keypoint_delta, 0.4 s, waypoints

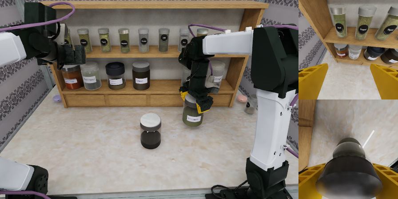R 178 410 557, 1 100 -1, 46 -2 -89, 78. L -296 223 590, -13 48 87, 99 1 14, 92. Camera 530, 0 57 82, 100 0 0

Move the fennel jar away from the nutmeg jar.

R532496499489498439508502577 L500500500504500501495500499
